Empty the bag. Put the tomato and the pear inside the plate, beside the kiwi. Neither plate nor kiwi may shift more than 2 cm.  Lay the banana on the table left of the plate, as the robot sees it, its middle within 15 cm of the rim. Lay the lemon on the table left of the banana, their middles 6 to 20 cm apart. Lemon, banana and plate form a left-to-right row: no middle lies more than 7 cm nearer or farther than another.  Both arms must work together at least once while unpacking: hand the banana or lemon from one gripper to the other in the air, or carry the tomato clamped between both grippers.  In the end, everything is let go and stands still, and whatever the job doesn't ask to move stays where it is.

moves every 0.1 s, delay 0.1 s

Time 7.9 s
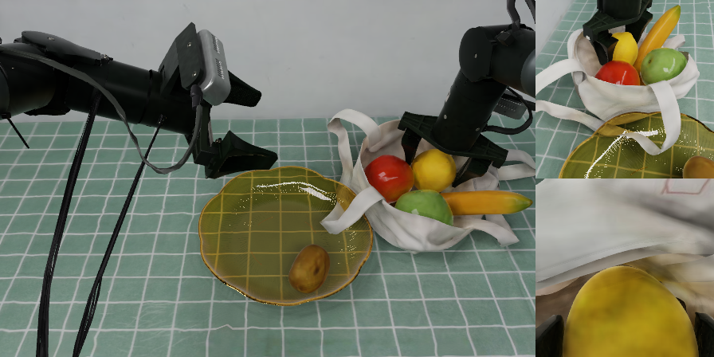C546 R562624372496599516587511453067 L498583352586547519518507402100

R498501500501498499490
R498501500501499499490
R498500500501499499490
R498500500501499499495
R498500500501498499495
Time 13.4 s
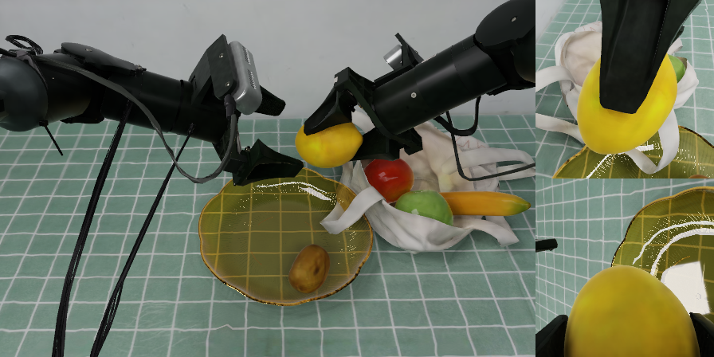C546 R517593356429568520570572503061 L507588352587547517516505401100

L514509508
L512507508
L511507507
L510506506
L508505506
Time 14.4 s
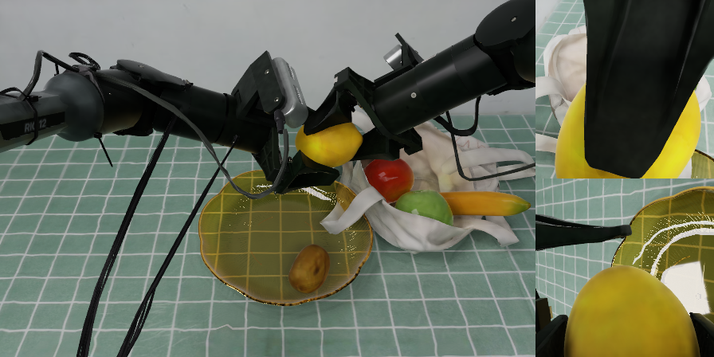C546 R517593356429568520570572503061 L517593355587547517517505402100

L501502504502499501495
L499501504502499501490
L499500504502499501490
L499500504502499501490
L499501503502499501490
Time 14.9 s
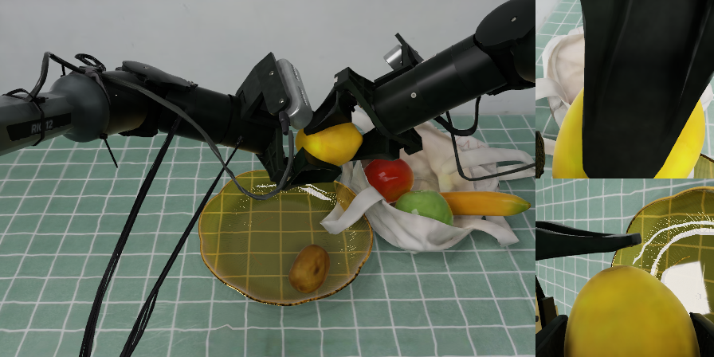C546 R517593356429568520570572503061 L518594355587547517517505402086

L499501503501499501490
L499501503501499501490
L499501503501499501490
L499501503501499501490
L499501503501499501490
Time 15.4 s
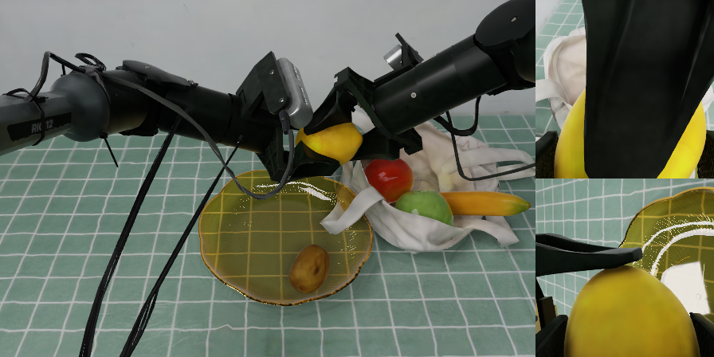C546 R517593356429568520570572503061 L518593355587547517517506402069

L499501502501499501490
L499501502501499501490
L499501502501499501495
L499501502501499501495
L499501502501499501495
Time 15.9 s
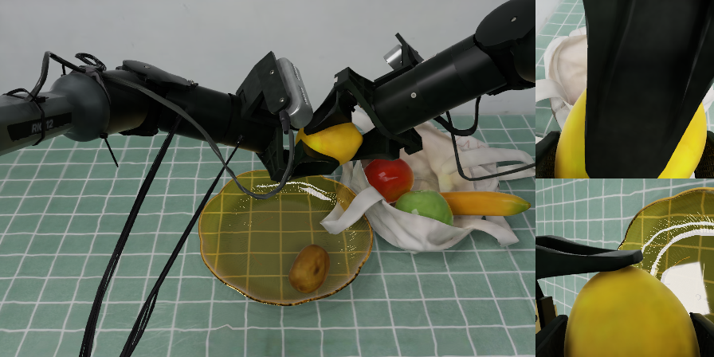C546 R517593356429568520570572503061 L518593355587547517517506402067

L499501502501499501505
L499501502
L499501502
hold
R500500500499500500518
R500500500499500500518
R500500500500500500510
L500500497
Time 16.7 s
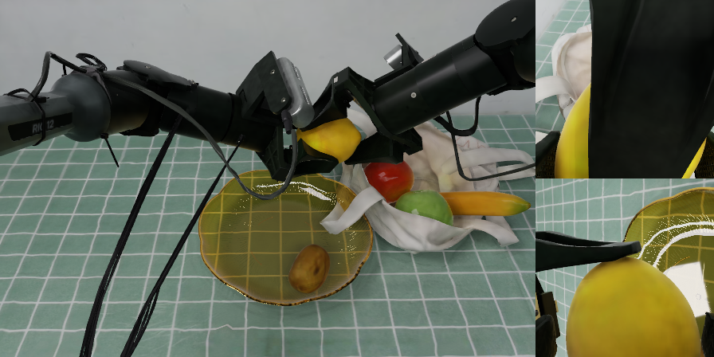C546 R517593356429568520570572503077 L517594357586547520519507402067

L500499497
L500499497
R507493498 L500500497
R515486495 L500500497
R526483493499500497511 L497503498
R538485492497501493511 L494506499
R540489492495501491506 L492508500
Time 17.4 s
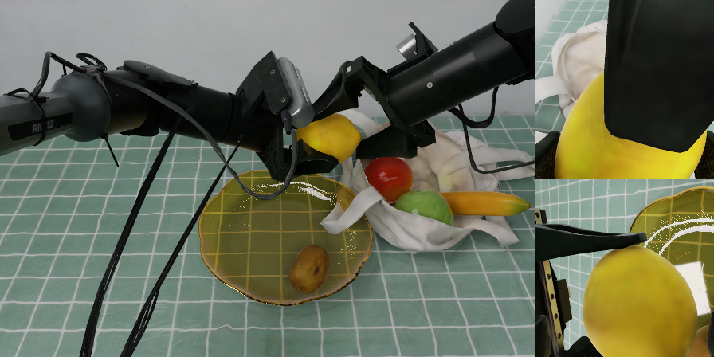C546 R521588355429568520570571503085 L517594357586547520519507402067

R539500494494502487500 L479511499498501502500
R537510496494502484500 L466513499497500504500
R532515497495503484500 L463513498497500505500
R532517498496504484500 L460508496497500507500
R532518499496504484500 L458504494497500508500
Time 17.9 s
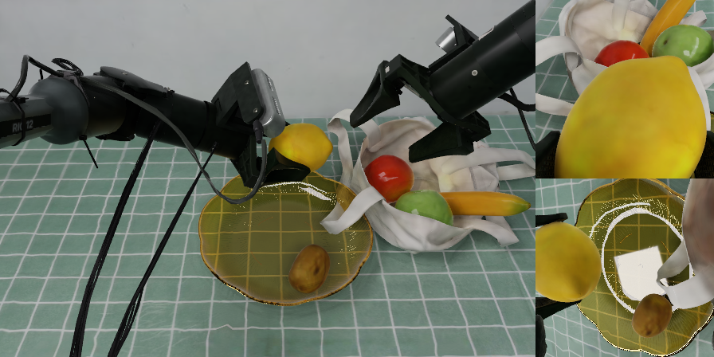C546 R534589352443581515581558498088 L508599358583552520519507402067

R534518499497505484500 L456502492496500509500
R525513500498504488500 L468501492496500506500
R525513500498503488500 L467502492496499506500
R527515499497503487500 L463503492496499507500
R530518499497504485500 L457503491495499508500
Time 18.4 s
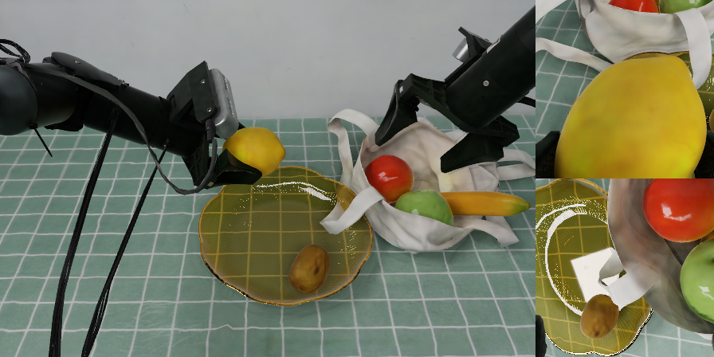C546 R543594351457589515589545493088 L494600357577560520520508402067

R524515499497503488500 L467502493496499506500
R521514499497503490500 L467503492496499506500
R519514499497502491500 L463504491495498507500
R520515499497502490500 L458504490495498509500
R516514499497502492500 L467503492496498506500
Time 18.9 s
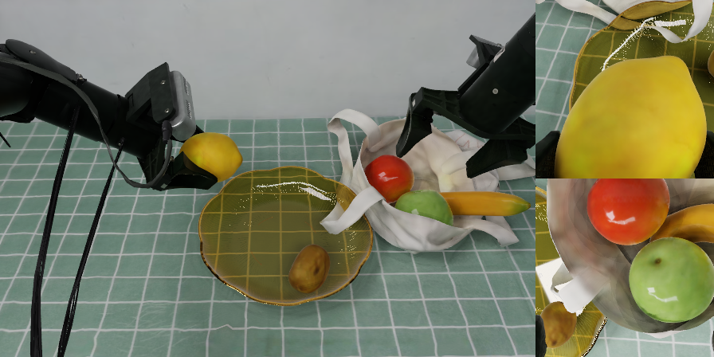C546 R551597351471595515595530490088 L478601356569570520521507402067

R513512499497502494500 L467503492496499506500
R510511499497501495500 L463503492495499507500
R510511499497501495500 L457503491495498509500
R509510499497501496500 L467501493496498507500
R506508499498501497500 L467500495497498507500
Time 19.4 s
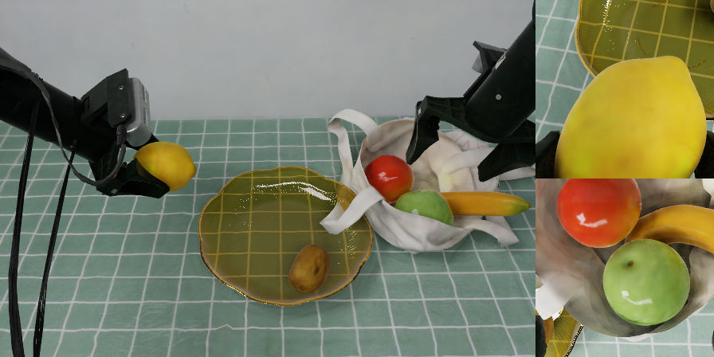C546 R555600351477596514596524489088 L463603354560578518523505403067

R505507499498501497500 L463501495497498507500
R505507499498501498500 L457503494497498509500
R504507500 L467501495498498507500
R504507500 L468506495498498507500
R504506500 L466511495497498509500
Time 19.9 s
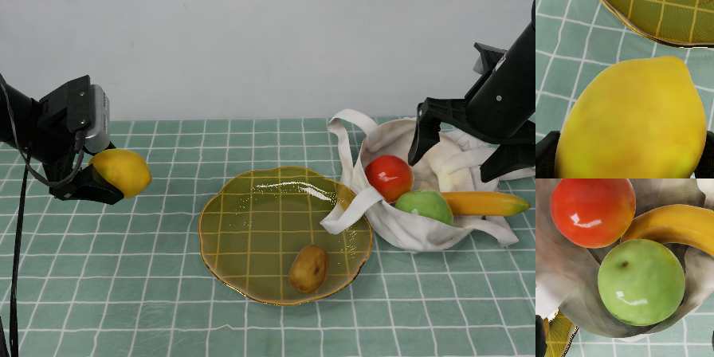C546 R555600351478597514597523488088 L449605353551584518525505403067

R504506500 L461515494497497510500
R503507499 L470512495497498508500
R503506500 L471519496497497508500
R504506500 L471527496496497509500
R504506500 L469533495496496510500
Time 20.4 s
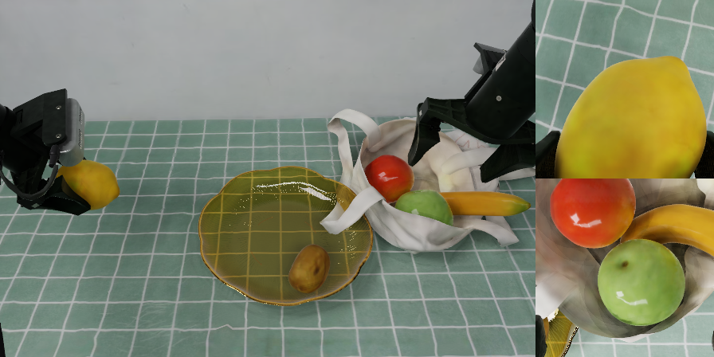C546 R555600351478597514597523488088 L438608351541590517525506403067

R503506500 L471536494496496510500
R503506500 L476535494497496509500
R504506500 L481530495497496507500
R504506500 L486523496497497505500
R504506500 L489519496497497504500
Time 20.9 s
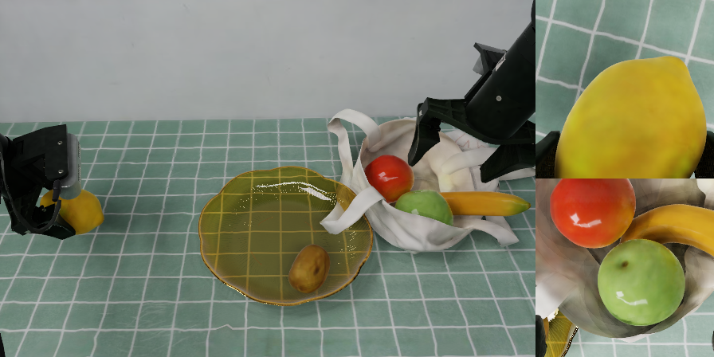C546 R555600351478597514597523488088 L429621351528595515527507404067

R504506500 L491517495498498504500
R503506500 L492517495498498503500
R503505500 L492515495498498503500
R503503500 L493514496498498502500
R502502499 L494511495498498502500
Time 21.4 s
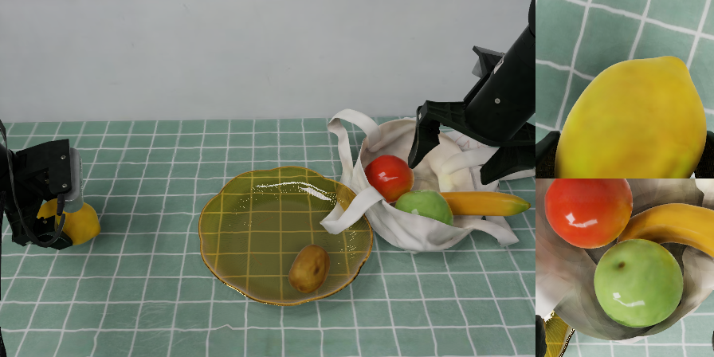C546 R555601351479597513597523488088 L426625350524596515528508404067

R502502499 L495511495497498502500
R502502499 L495512495497498502500
R502502499 L495512495498498501500
R502502499 L496509495498499501522
R502502500 L497506495498499500522
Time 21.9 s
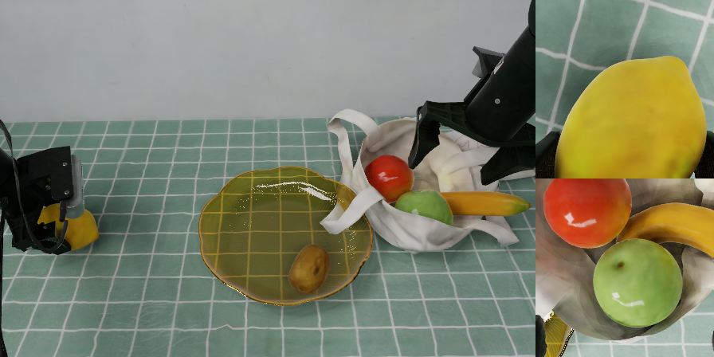C546 R556601351479597513597522488088 L424628350521597515530508405071

L498505496498499500513
L498505496
L498505496
L498505496
L498505496
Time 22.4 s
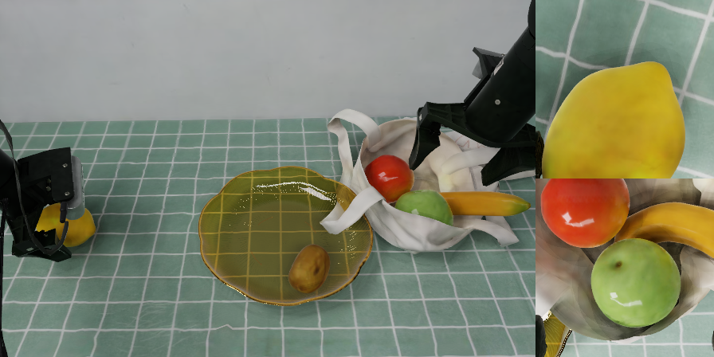C546 R556601351480597512597522488088 L424629350521597515530508405088

L498504496
L498503496
L499502497
L499501498
hold
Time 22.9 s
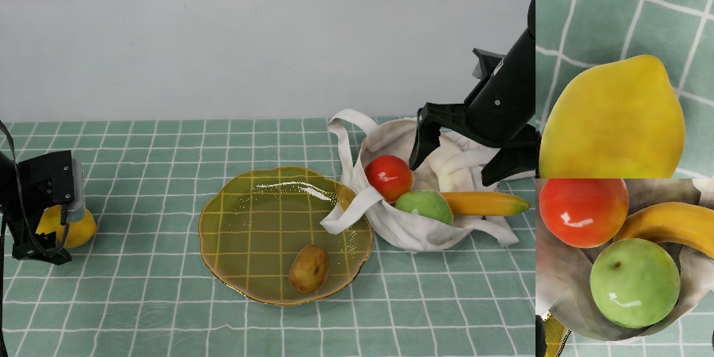C546 R556602351480597512597522488088 L424630349521597513530507405088

hold
R498510501498499498500 L498493498
R497520503495499497500 L496485497
R495529503493498497500 L494471495
R492533503492498498500 L493459494501499500500
R491530502493498498500 L493455495
R491527501494498499500 L500455494502493497500
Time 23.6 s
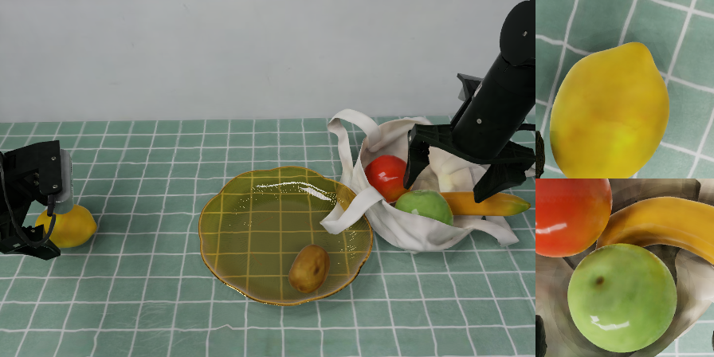C546 R556611352483598504597518486088 L423624348521597513530506405088

R492526500494498499500 L507455491502487495500
R494517501496498500500 L507466493501488495500
R494514501497498500500 L513472493501486493500
R493513501498498500500 L518477491501483491500
R493511501 L521477491501481490500
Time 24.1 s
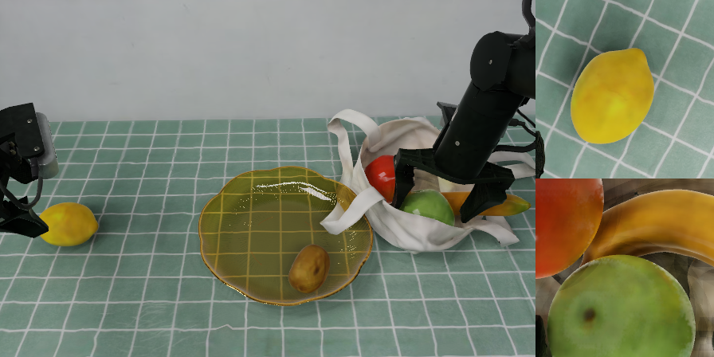C546 R554622351485599495598515486089 L424609345522596519545507411088

R494509501 L522476492502480490500
R495504502500499500495 L520481495502484491500
R496501502501499500495 L517485497502488493500
R496494502502500501490 L511490500502493495500
R496486503504500501490 L507493501502497497500
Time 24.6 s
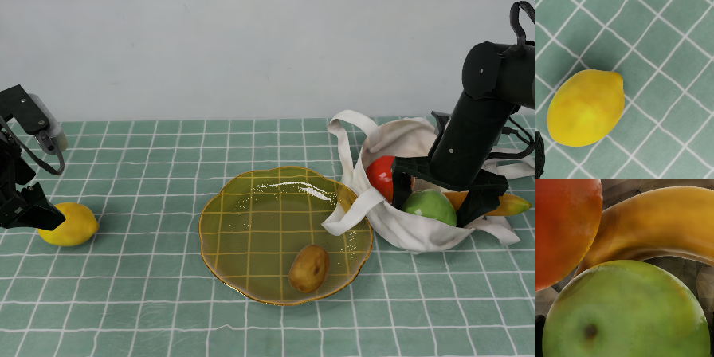C546 R554625351485599492598514487083 L430602342527593525565502424088

R496472504507500501490 L505494502
R495459505511500502490 L504495502
R496458505511501502490 L504495502
R496457505512501502490 L504495502
R495457504511502502495 L504495502
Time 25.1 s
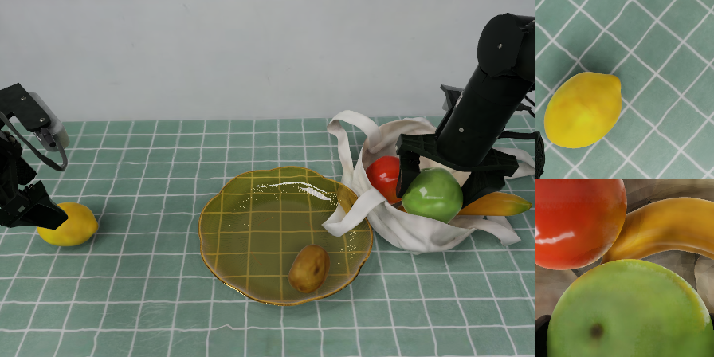C546 R553614352483599502598517487077 L430602342527593525566501425088

R495453504512502502495 L504495502
R496465502509501501495 L503495501
R488466501508504503505 L502497501
R480464500508508504500
R476463500508510505500
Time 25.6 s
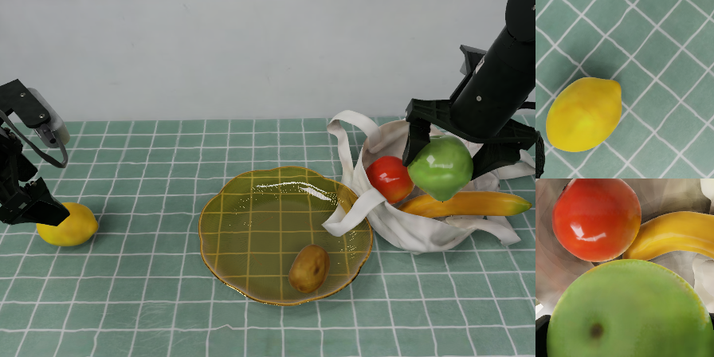C546 R552601353482597514597520484077 L431601342528592527566501425088

R467469498505514506500
R461479495501517507500
R468487495500513506500
R467492494498514505500
R463495493497515505500
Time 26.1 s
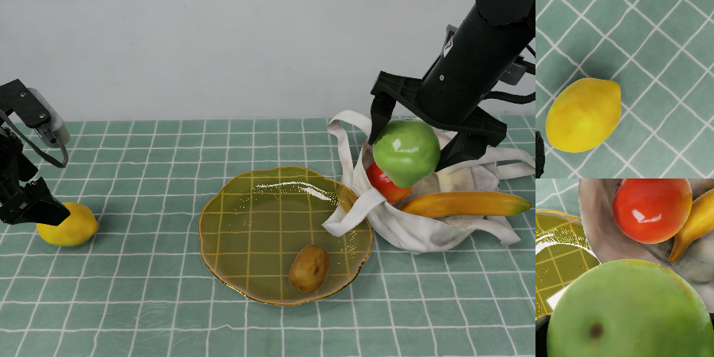C546 R540593352479596520590527466077 L431601342528592527566501425088

R470496495498513504500
R467499494497514505500
R463500494496515505500
R470499496497513504500
R466500493497514504500
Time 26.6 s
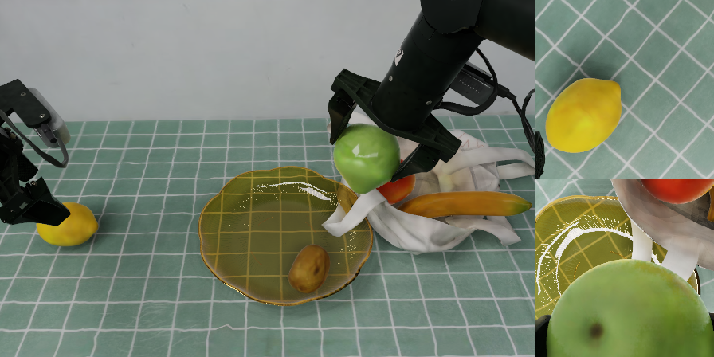C546 R529594350478596519580529448077 L431601342528592527566501425088

R462501492496515504500
R469500494497514504500
R467504493497514503500
R464507492496514503500
R468507494497513503500
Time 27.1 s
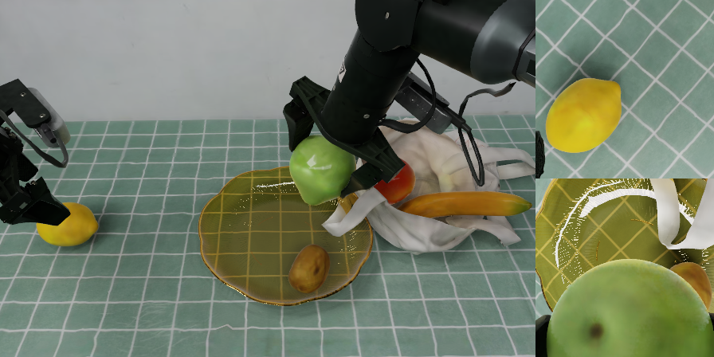C546 R514596346478596518565528430077 L431601342528592527566501425088

R468513493496513502500
R468519493496512500500
R467523494495512500500
R471529494495510498500
R475532494495507498500
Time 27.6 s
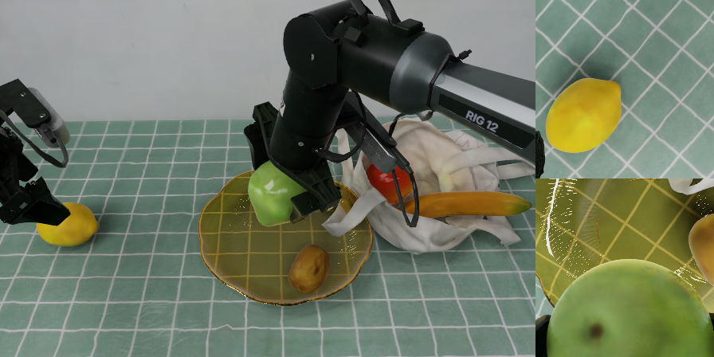C546 R502605344481597515550523416077 L431601342528592527566501425088

R480530495495505497500
R484528496496502497500
R488524498497501497500
R491520498498500498500
R494513498498499498500
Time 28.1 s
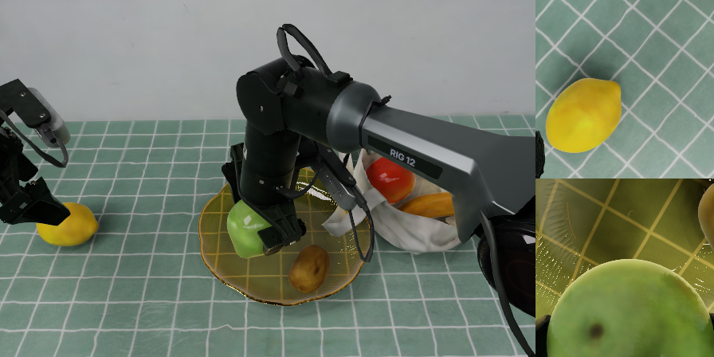C546 R495618342486599509546515412077 L431601342528592527566501425088

R494510498
R493507499
R493507499
R493506500
R493505500
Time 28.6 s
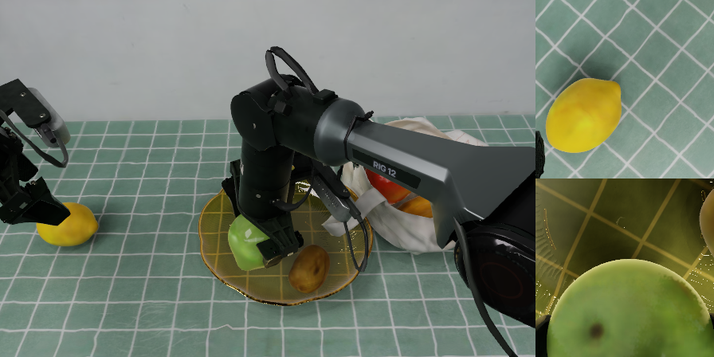C546 R495625342489599506546510412077 L431601342528592527566501425088

R493505500
R494507499
R495506498
R495503498501500501514
R495501498501500501514
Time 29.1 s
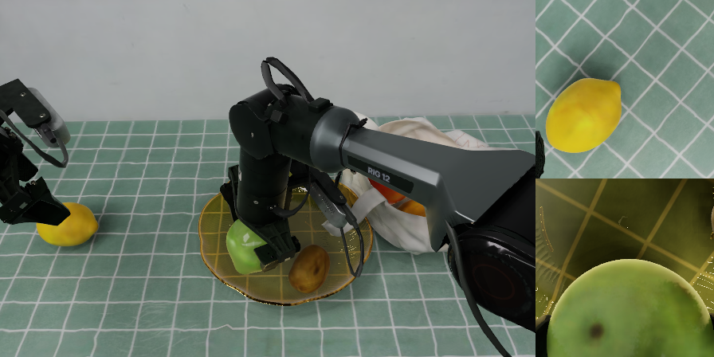C546 R494627342489599507546511412079 L431601342528592527566501425088

R496500498501499501508
R496500498
R496499498
R496498499
R496498498
R496498498
R496498498
R496498499
R496498499
R497498499
R497498499
R497498499
R497498499
R497498499
R498498499
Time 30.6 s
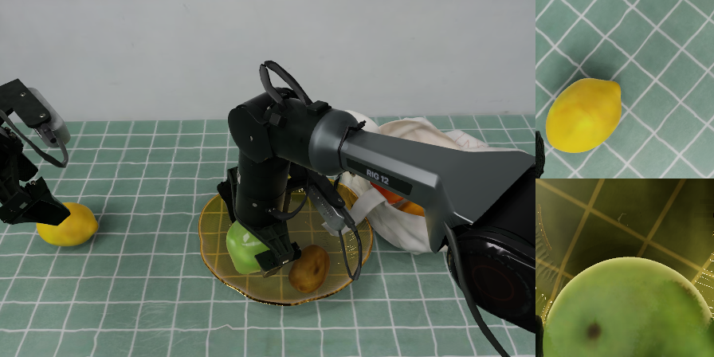C546 R494628342488599507546512412090 L431601342528592527566501425088

R499499499
R499498500
R499498500
R499497500
R499497500
R499497501
R499497501
R499497501
R499497501
R499497501
R499497501
R499497501
R499498500
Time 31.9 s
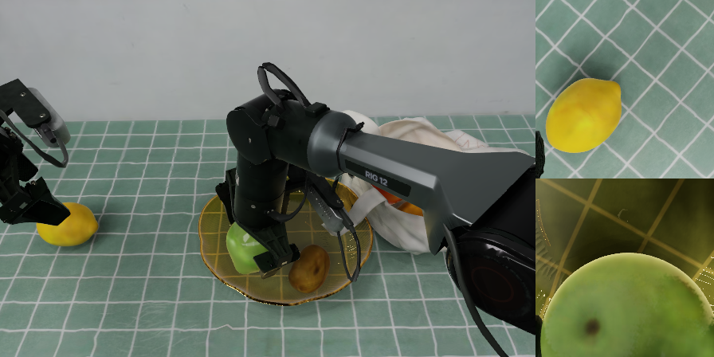C546 R493628341488599507546512412090 L431601342528592527566501425088

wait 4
R502490500
R504480500500501500500
R508460500503502503500
R511444499505503505500
R520437502506505507500
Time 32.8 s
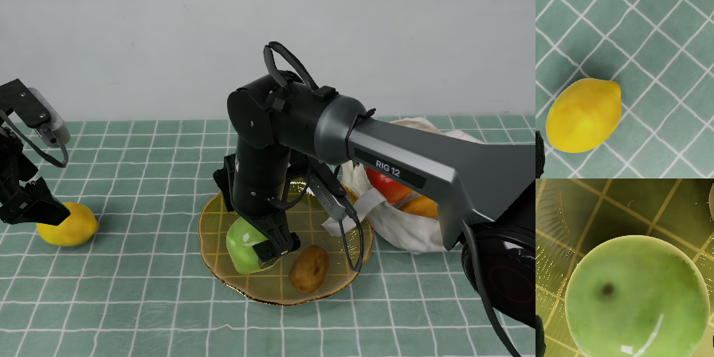C546 R493619342485598510546516413090 L431601342528592527566501425088

R530439506505508507500
R538460510502509505500
R542478511499510503500
R543490512497509502500
R530497507497506502500
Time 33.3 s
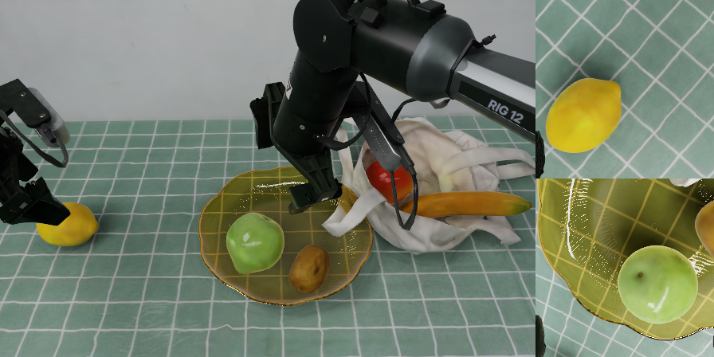C546 R503598345478595520537527411090 L431601342528592527566501425088

R530500508496506502500
R534504510496507502500
R540506513495508503500
R532505510496506502500
R531505510498506504500
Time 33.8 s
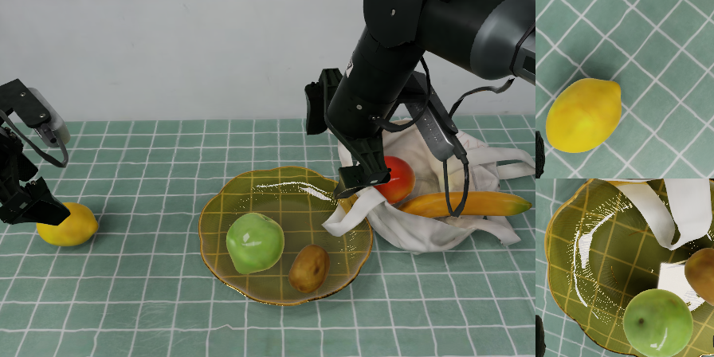C546 R519597351478596519526524407090 L431601342528592527566501425088

R533506511499507505500
R538507514500509507500
R529506512501507506500
R529507512501507506500
R529508512501507506500
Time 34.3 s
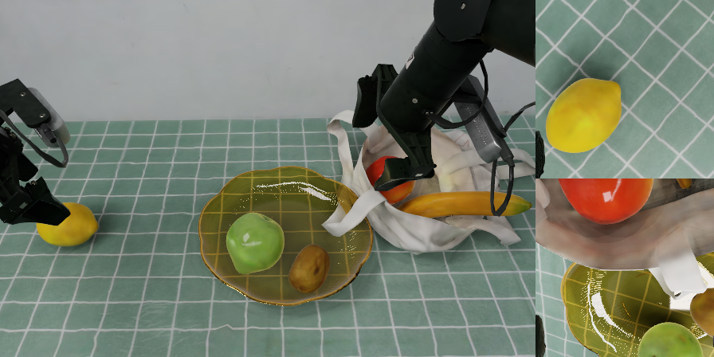C546 R533599355474594521516525405090 L431601342528592527566501425088

R531509513501507506500
R525508511501506505500
R521507509501505505500
R517506507500504504500
R515506506500504504500
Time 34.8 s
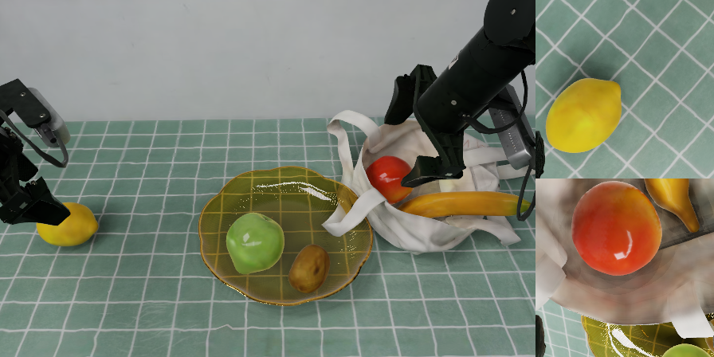C546 R543602360470592524507527404090 L431601342528592527566501425088

R513506505500504504500
R511507504500503503500
R509505503500503503500
R509505503500503502500
R509505503499503502500
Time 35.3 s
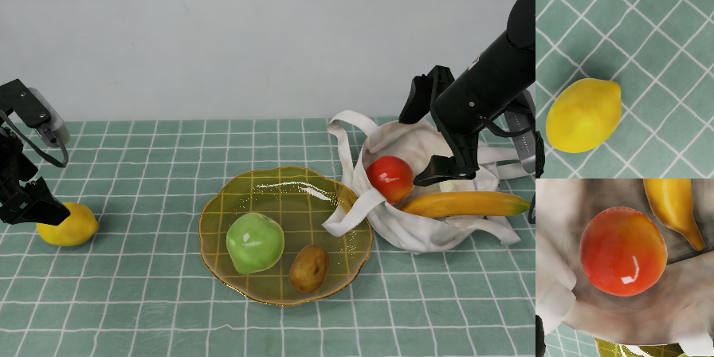C546 R548603361468591526503528404090 L431601342528592527566501425088

R509505504500503502500
R507505503500502502500
R505505502
R503505501
R502504501
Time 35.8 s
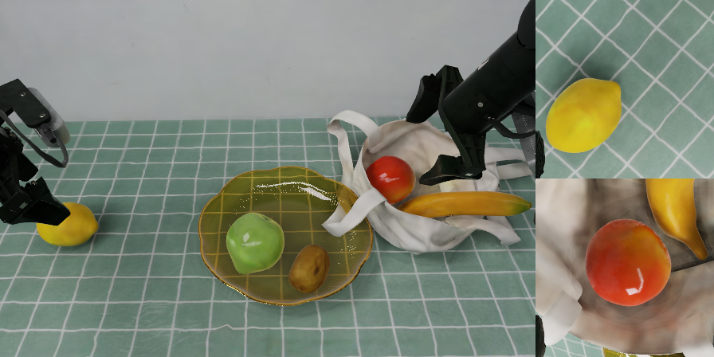C546 R550603362467591527502529404090 L431601342528592527566501425088

R502504501
R502504501
R502504501
R502504501
R501504500
R501504500
R500503500
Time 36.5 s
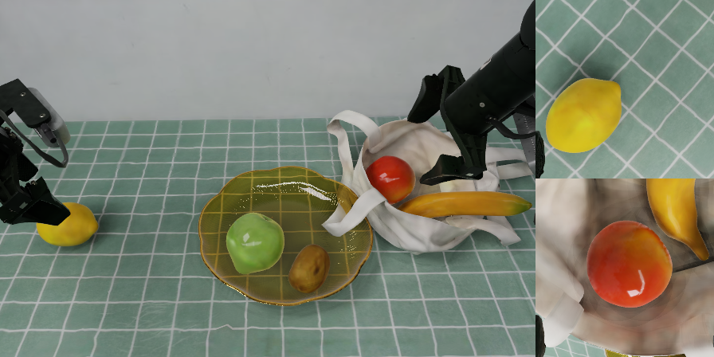C546 R550604362467590527500529404090 L431601342528592527566501425088

R500503500
R500503500
R500503500
R500502500
R500502500
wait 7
R498510502501501501500
R495519505503502501500
R491531509503502501500
R487537512503501500500
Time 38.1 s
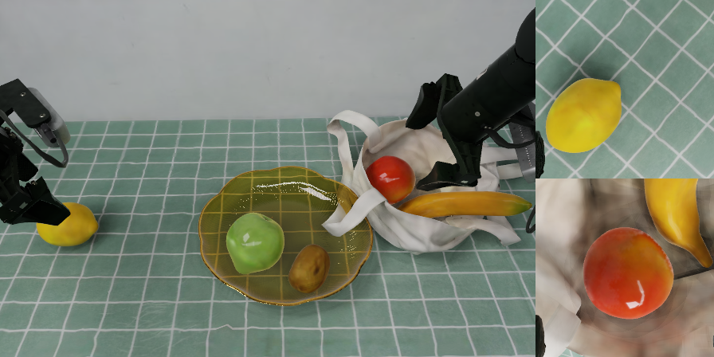C546 R550608363466590529498530405090 L431601342528592527566501425088

R487529509
R487525508
R487523509
R488521509
R489519508
